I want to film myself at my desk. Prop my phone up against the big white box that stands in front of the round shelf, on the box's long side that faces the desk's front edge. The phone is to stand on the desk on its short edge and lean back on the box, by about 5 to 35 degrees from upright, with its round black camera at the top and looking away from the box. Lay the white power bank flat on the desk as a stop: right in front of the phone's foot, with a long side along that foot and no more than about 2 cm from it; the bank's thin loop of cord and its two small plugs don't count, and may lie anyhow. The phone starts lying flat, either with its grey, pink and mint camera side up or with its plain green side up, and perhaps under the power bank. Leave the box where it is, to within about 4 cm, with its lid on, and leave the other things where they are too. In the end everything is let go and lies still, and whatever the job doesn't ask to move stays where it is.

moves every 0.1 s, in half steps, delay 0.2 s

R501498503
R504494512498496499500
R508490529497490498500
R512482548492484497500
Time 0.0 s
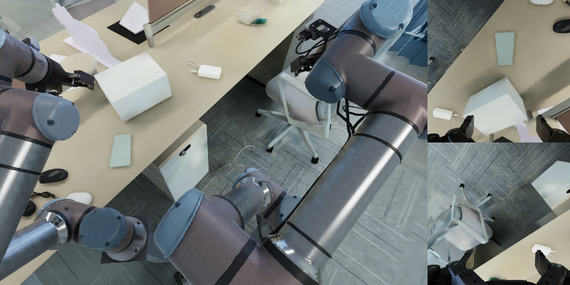C559 R568620388501586551400504496088 L393626378499587549400502494088

R515476572491478496500
R518476597487472494500
R520480625485464493500
R516488653482458491500
R510500680480454490500
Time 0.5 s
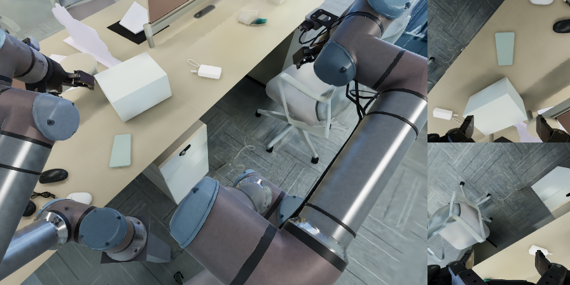C559 R570618396498588547401505487088 L393626378499587549400502494088

R498518706479448489500
R483542729479444489500
R463568750477440488500
R464562696483454489500
R443586706482452488500
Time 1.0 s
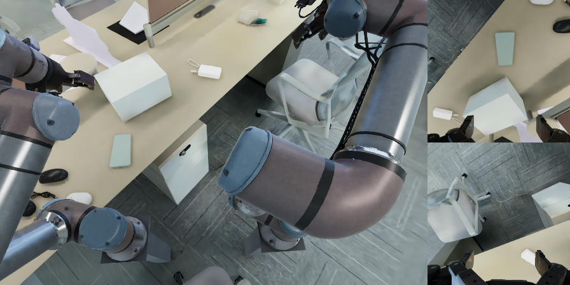C559 R571619423492593537407507463088 L393626378499587549400502494088

R420612713482450488500
R431594670485460490500
R407624685484454487500
R384652691484450487500
R400628652488460490500
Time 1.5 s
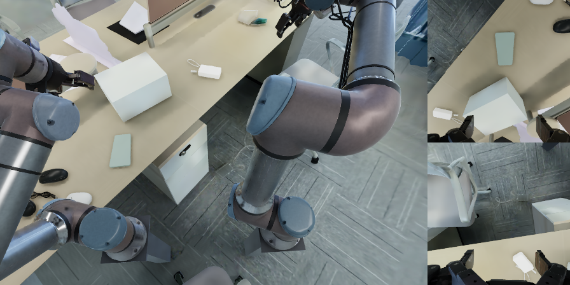C559 R563632454490596525420507440088 L393626378499587549400502494088

R375658660486454489500
R350684658484450487500
R378652623488460490500
R354678623486456489500
R337698612486456489500
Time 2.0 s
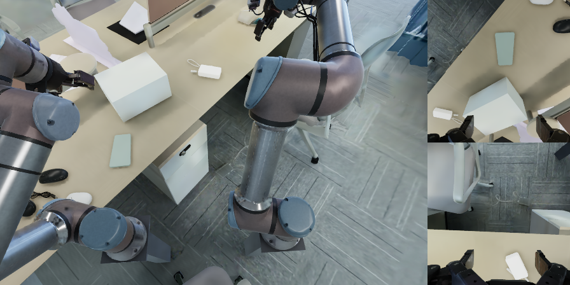C559 R548651476490598516435506424088 L393626378499587549400502494088

R369660585489464491500
R352678578488462490500
R347688568489462488500
R339698558489460488500
R371658541491468492500
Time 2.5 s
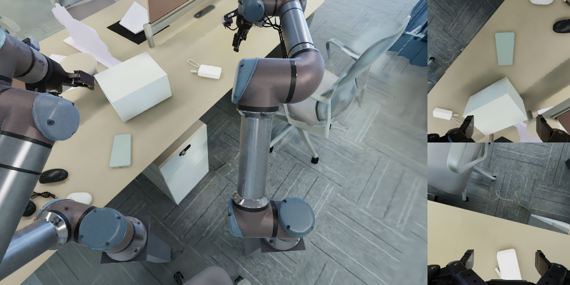C559 R525679494494600507455504411088 L393626378499587549400502494088

R378652531491470492500
R392636520493474493500
R403622514494478494500
R424598508494482494500
R447566504498488496500
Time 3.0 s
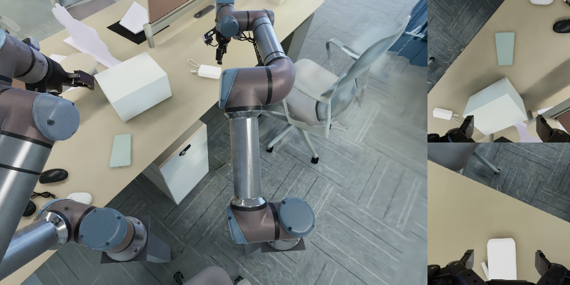C559 R505704501498600501471501404088 L393626378499587549400502494088

R469540504499492497500
R484520502
R492510502
R497504501
hold
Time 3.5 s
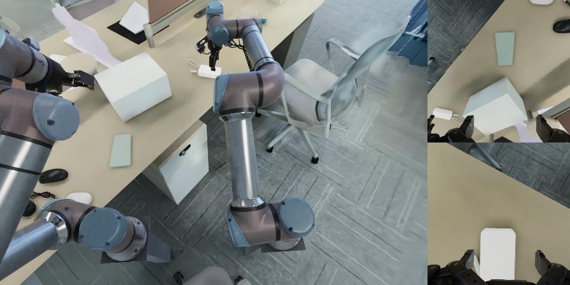C559 R497714501500600500477500403088 L393626378499587549400502494088

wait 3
R501514503
R501524506
R501534510
R501540513
R503542514
R503540514
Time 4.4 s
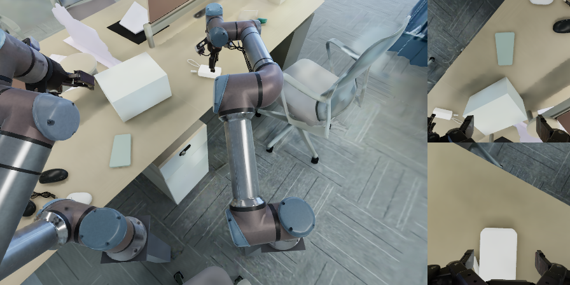C559 R497717502500600500478500402088 L393626378499587549400502494088

R502542511
R502542508
R501544506
R502546504
R502542501
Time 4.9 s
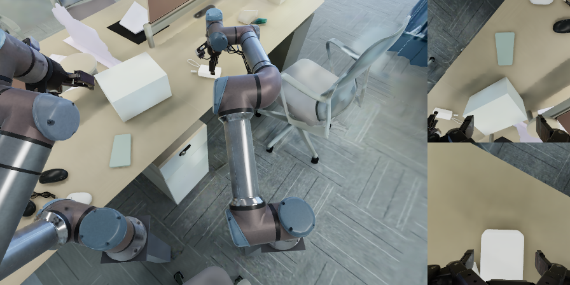C559 R497723503500600500478500402088 L393626378499587549400502494088

R502534501
R502526501
R503516499499500502460
R503510499499500502460
R503504499499500502460
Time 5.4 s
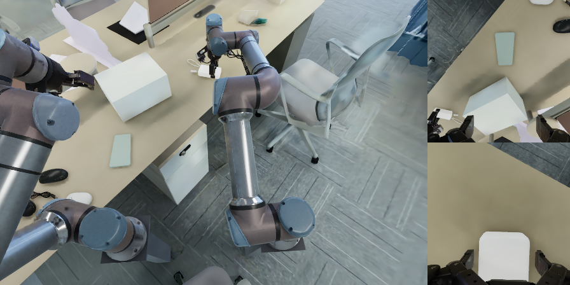C559 R497729504500600500478500402088 L393626378499587549400502494088

hold
R502500501500500500460
R502500501500500500460
R502500501500500500460
R502500501500500500460
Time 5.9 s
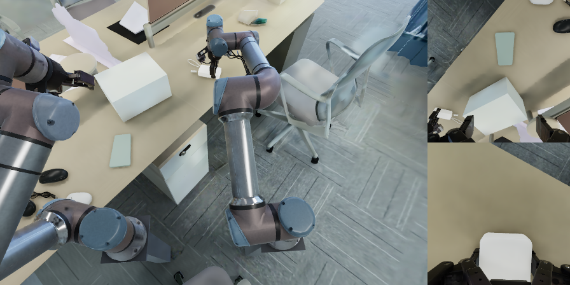C559 R497730504499600500478500402068 L393626378499587549400502494088

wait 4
R511464486
R522430474
R530394460500516500490
R537362455501534498490
R540350449501550498490
R541346448501560498490
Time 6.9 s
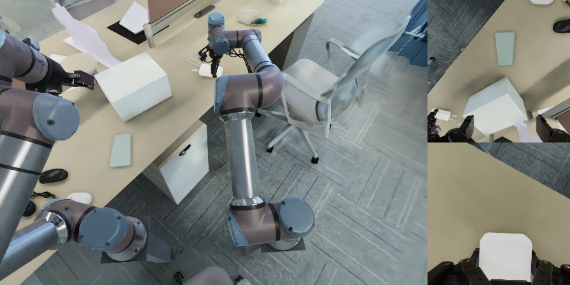C559 R499724501499600499476499403068 L393626378499587549400502494088

R542342446500566500490
R542342446502568501490
R543342444502570501490
R541342443502570501490
R541342443502570501490
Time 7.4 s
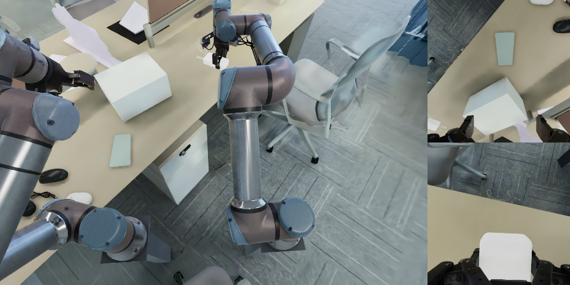C559 R505703493500600499449499414068 L393626378499587549400502494088

R541342443501570498490
R541342443501570498490
R543342444501570498490
R533376457503554499490
R523410472503538499490
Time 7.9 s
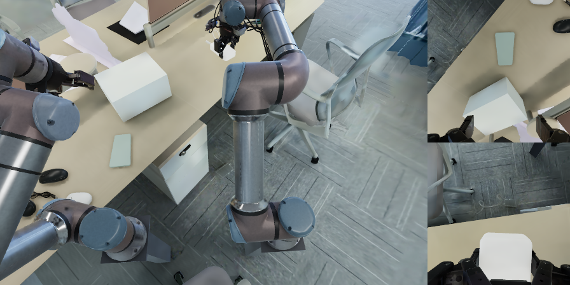C559 R512681485500600499421499438068 L393626378499587549400502494088

R514444483502522501490
R505466492502510501490
R502478497
R499484497
R500488500
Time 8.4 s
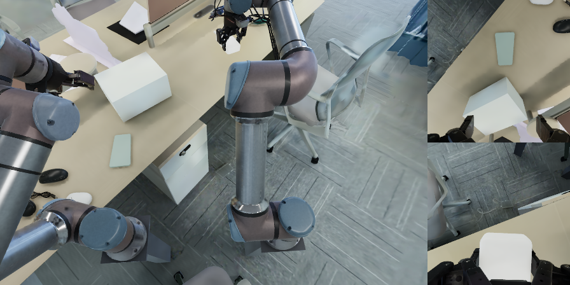C559 R515669481500600499411499454068 L393626378499587549400502494088

R500492500
hold
hold
hold
hold
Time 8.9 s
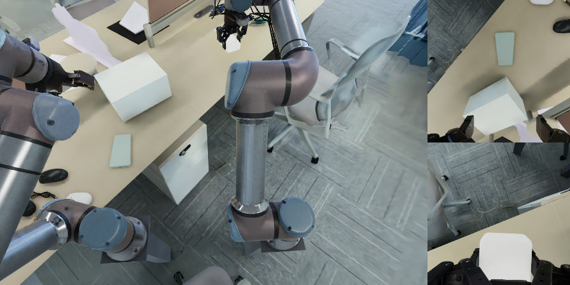C559 R515667481499600500411499455068 L393626378499587549400502494088

hold
R496504500
R488508497500504500490
R474516493500510500490
R455524488500516500490
R438532481498522499490
R419538474500528500490
R403546466500534500490
R388556459500540500490
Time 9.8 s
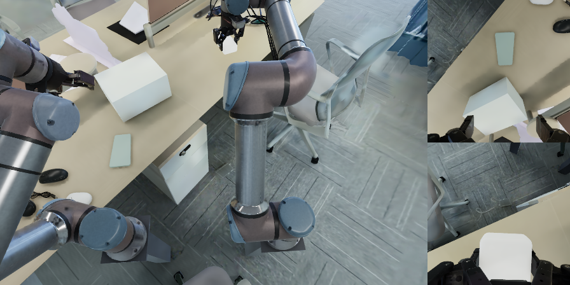C559 R511669480500600500408500460068 L393626378499587549400502494088

R375562450500544500490
R363568440500550500490
R355574430500554500490
R348578418500556500490
R344582409500560500490
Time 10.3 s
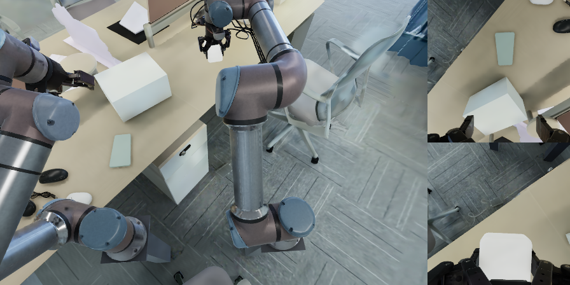C559 R494677474500600501402500480068 L393626378499587549400502494088

R342584398500562500490
R343586389500564500490
R345586379500564500490
R349586372500564500490
R357586365500564500490
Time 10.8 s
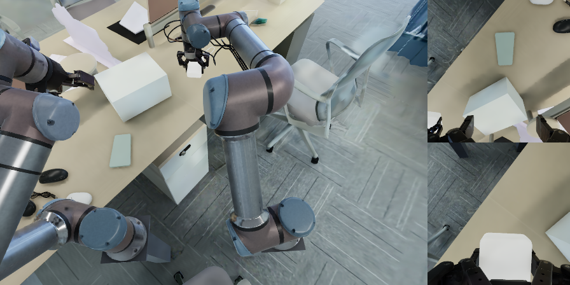C559 R471689460500600501401500511068 L393626378499587549400502494088

R364584360500564500490
R371582357500562500490
R381578356499562502490
R392574357497558501490
R402570361497556501490
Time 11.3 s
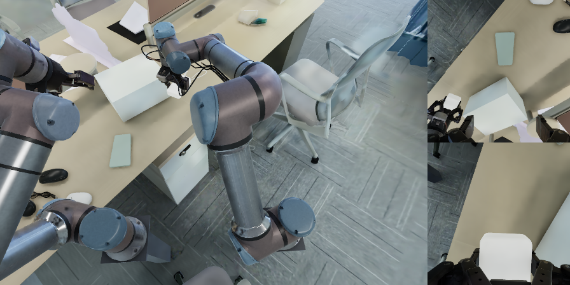C559 R450702441500600501409500542068 L393626378499587549400502494088

R415566366498552499490
R425560373500548500490
R436554385500544500490
R447546397500538500490
R458538414500532500490
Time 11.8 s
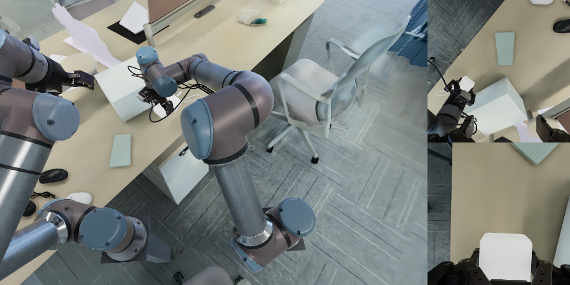C559 R435712421500600500425500566068 L393626378499587549400502494088

R467530429500526500490
R479522448500518500490
R487514465500512500490
R494510480498506499490
R498506489
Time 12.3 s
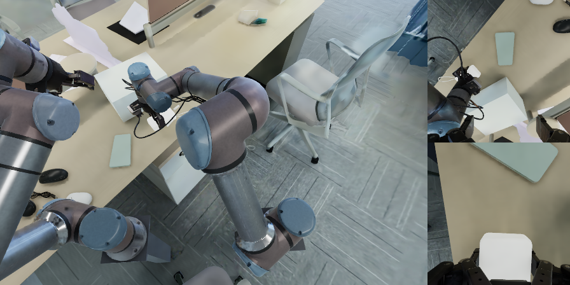C559 R429717409500600501436500577068 L393626378499587549400502494088

R500504493
R500502496
R499502497
hold
hold
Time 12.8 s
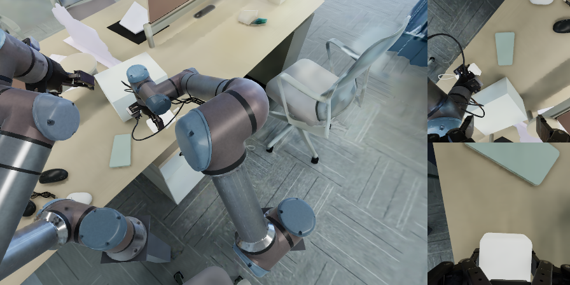C559 R428718407500600500438500578068 L393626378499587549400502494088

hold
hold
R496510507
R490518515
R486524522
R483528527
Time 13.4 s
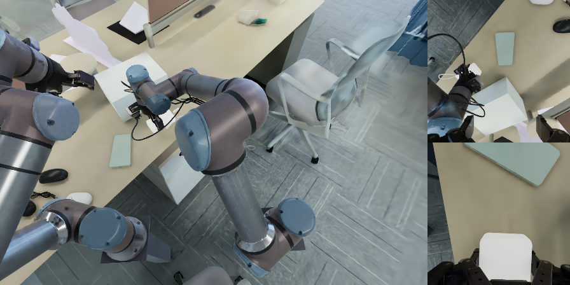C559 R428718407501600500438501578068 L393626378499587549400502494088

R480530530502498501490
R484524525
R483524527
R484526528
R483528530
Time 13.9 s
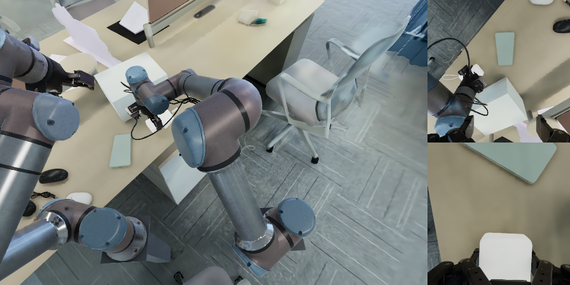C559 R426723410500600500437500578068 L393626378499587549400502494088

R482530531
R481530533500498500490
R484524528
R490520520
R494516513
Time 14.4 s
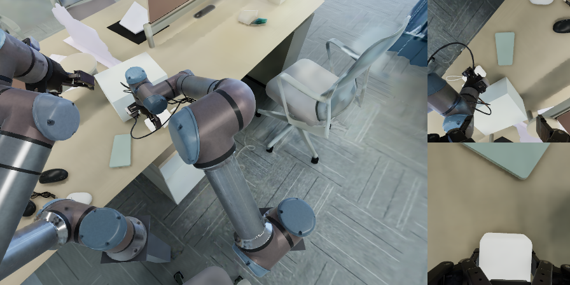C559 R423726414500600500437500578068 L393626378499587549400502494088

R497510508500498500520
R500506504500500500520
R501502503500500500520
R501502503500500500520
R501502503500500500514
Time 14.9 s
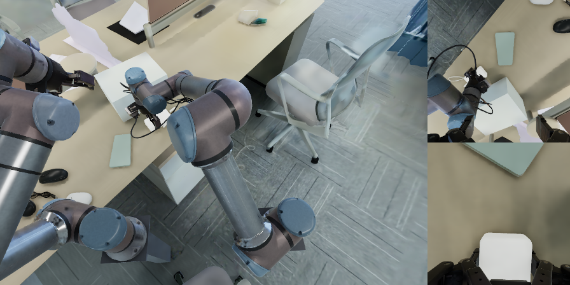C559 R422729416500600500436500577071 L393626378499587549400502494088

R502502501
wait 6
R498458499
R498418499
R514376511
R528344527
R544330538
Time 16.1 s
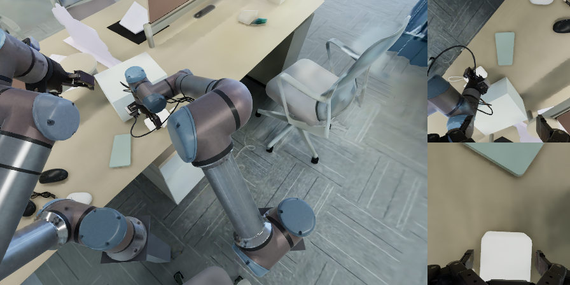C559 R422728416501600499436501577088 L393626378499587549400502494088

R539364535
R544362538
R548358540
R554344545
R558330550
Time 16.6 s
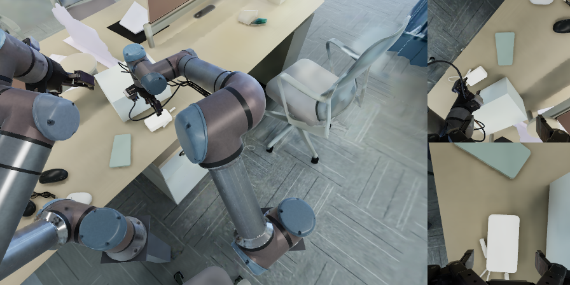C559 R427705420501600499436501577088 L393626378499587549400502494088

R546364539
R549360539
R535400527
R523428520
R514454511
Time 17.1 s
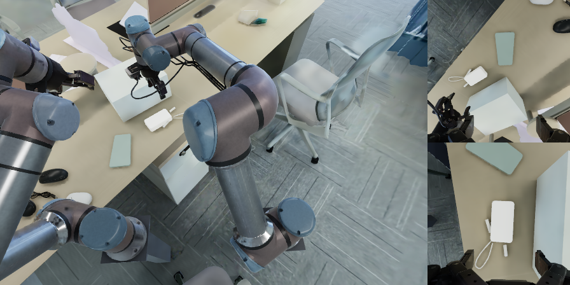C559 R435684427501600499436501577088 L393626378499587549400502494088

R507474507
R502484504
R501490503
R500492500
R500496500
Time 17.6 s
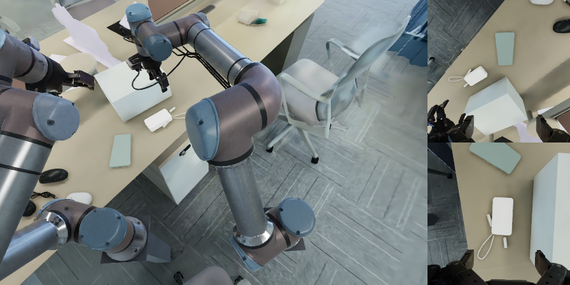C559 R437678429501600500436501577088 L393626378499587549400502494088

hold
hold
hold
hold
hold
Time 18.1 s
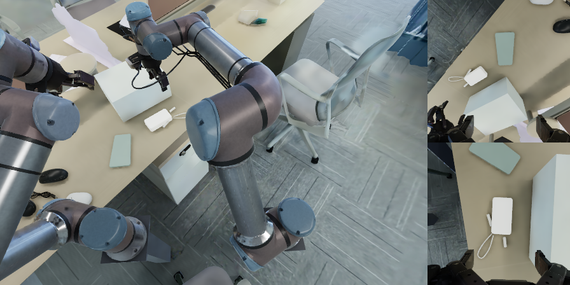C559 R437676429500600500436500577088 L393626378499587549400502494088

L501506506
L504524524
L507552548497498501500
L509588575
L510626599493498500500
L509666615492496502500
L505702622490496501500
L499736616488496500500
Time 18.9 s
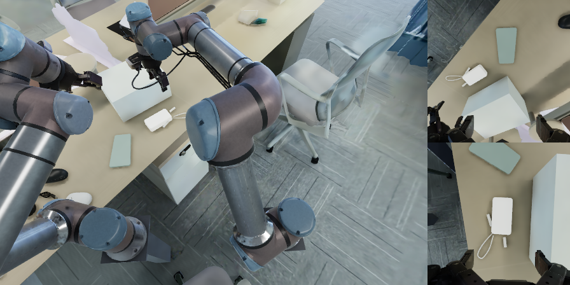C559 R437677429500600500436500577088 L394635386498588548400502493088

L498690584490496501500
L490706570490496501500
L484720551490496501500
L477744535490496501500
L471758515488496500500
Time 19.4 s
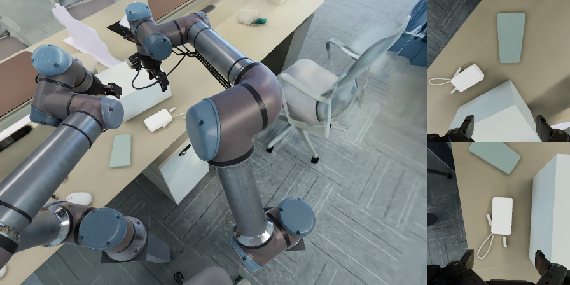C559 R437677429500600500436500577088 L394662401497590543400501491088

L477700502491496499500
L475694484491496499500
L475680469491496499500
L472674458491496499500
L472660451493496500500
